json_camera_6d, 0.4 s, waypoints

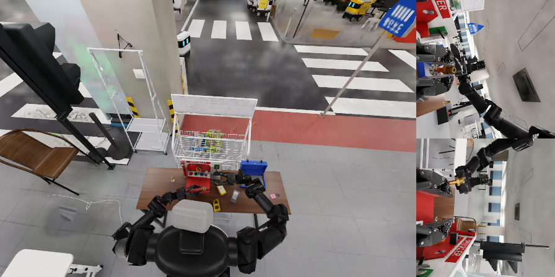R 27 285 1140, -100 -4 -1, 3 -82 58, 44. L -53 349 1092, 95 -29 -9, 24 89 -38, 15. Camera 1357, 1 -62 -79
{"right": {"position": [0.027, 0.285, 1.140], "rotation": [0.034, -0.576, -0.817, 0.025, -0.816, 0.577], "gripper": 0.044}, "left": {"position": [-0.053, 0.349, 1.092], "rotation": [-0.191, -0.345, -0.919, 0.236, 0.893, -0.384], "gripper": 0.015}}

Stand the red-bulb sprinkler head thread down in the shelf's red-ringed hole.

{"right": {"position": [0.023, 0.366, 1.149], "rotation": [0.235, -0.296, -0.926, -0.022, -0.954, 0.300], "gripper": 0.046}, "left": {"position": [-0.053, 0.349, 1.092], "rotation": [-0.190, -0.345, -0.919, 0.236, 0.893, -0.384], "gripper": 0.000}}
